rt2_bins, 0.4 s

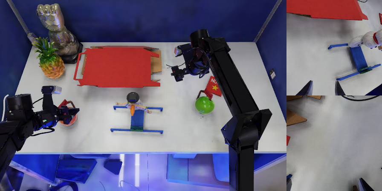R 516 -211 142, 31 17 -94, 30 -95 -7, 74. L 374 215 168, 55 -61 -58, -37 -79 48, 25. Camera 4 -4 846, 52 -4 -85, -7 -100 0

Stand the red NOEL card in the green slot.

0 134 96 115 124 131 86 9 133 154 131 166 119 115 182
